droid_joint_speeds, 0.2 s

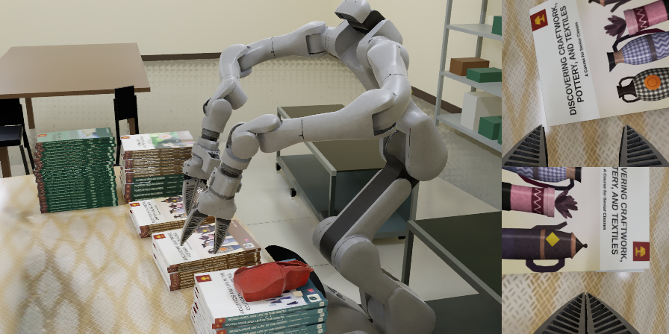R joints 28 -23 -97 -97 25 -66 31, 577 9 118, 34 11 -93, 94 4 35, 0. L joints -12 64 76 -95 1 16 -56, 610 263 134, 31 -21 -93, -92 15 -35, 86. Camera 977 1686 893, -32 -88 -34, -94 34 0

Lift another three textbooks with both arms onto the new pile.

[0.01, 0.01, -0.01, 0.01, -0.01, 0.02, 0.02, 1.00, 0.02, 0.00, -0.02, 0.01, 0.01, -0.01, -0.01, 0.29]
